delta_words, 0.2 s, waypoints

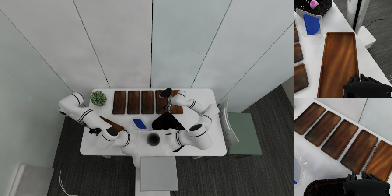R 139 1149 515, -18 95 24, 81 1 58, 17. L -393 1162 318, 38 90 -19, -43 -1 -90, 6. Camera 1305, -1 89 46, 100 2 0

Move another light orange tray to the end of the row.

R left 13 up 31 near 17 ccw 9 tipright 1 open 1 L right 2 up 58 away 9 tipaway 1 close 6
